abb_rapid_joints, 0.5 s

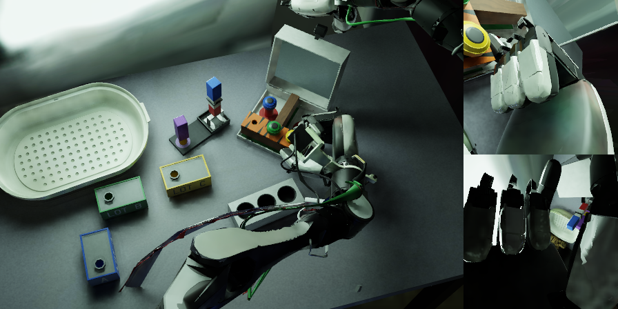R joints 2 -72 108 -137 35 31, 634 -264 192, -5 7 -100, -76 -65 -1, 35, tips 41 103 69, 45 43 74, 24 75 5, 38 73 -10, 51 70 -25. L joints 32 -135 106 110 49 27, 488 -151 35, 47 40 -79, 65 -76 0, 37, tips 34 -100 76, 37 -37 79, 22 -73 12, 37 -72 -1, 51 -71 -14. Camera -18 164 1008, 46 -17 -87, -35 -94 0
T_ROB_R: MoveAbsJ [1.6,-72.2,107.6,-137.4,35.5,31.0], vmax, fine, tool0;
T_ROB_R: g_MoveTo 35.2;
T_ROB_R: Set_thumb [41.2,103.3,69.1];
T_ROB_R: Set_index [45.0,42.9,74.2];
T_ROB_R: Set_middle [24.1,75.0,4.9];
T_ROB_R: Set_ring [38.0,72.6,-9.9];
T_ROB_R: Set_little [50.8,69.5,-25.4];
T_ROB_L: MoveAbsJ [32.0,-135.4,106.2,109.7,48.7,27.2], vmax, fine, tool0;
T_ROB_L: g_MoveTo 36.7;
T_ROB_L: Set_thumb [34.2,-100.0,75.9];
T_ROB_L: Set_index [36.6,-37.3,78.5];
T_ROB_L: Set_middle [22.0,-72.8,12.2];
T_ROB_L: Set_ring [37.0,-72.0,-0.6];
T_ROB_L: Set_little [51.4,-70.6,-13.8];

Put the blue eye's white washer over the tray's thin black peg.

T_ROB_R: g_MoveTo 41.0;
T_ROB_R: Set_thumb [41.2,103.2,69.1];
T_ROB_R: Set_index [45.1,43.7,74.0];
T_ROB_R: Set_ring [38.1,72.7,-9.8];
T_ROB_L: MoveAbsJ [32.8,-136.2,107.8,110.7,47.9,26.0], vmax, fine, tool0;
T_ROB_L: g_MoveTo 18.8;
T_ROB_L: Set_thumb [34.2,-100.1,75.9];
